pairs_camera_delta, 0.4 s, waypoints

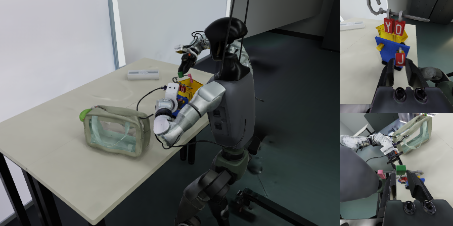R 54 -176 1327, -41 80 -44, -69 5 72, 20. L 41 -45 1315, 38 -10 92, 92 16 -36, 19. Camera 760, 0 -86 -52

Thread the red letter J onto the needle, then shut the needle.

R: position x=+0 y=+0 z=+0 grip=-12 | L: position x=+62 y=-42 z=-44 rotation rx=+7.5 ry=+13.7 rz=+10.2 grip=-12
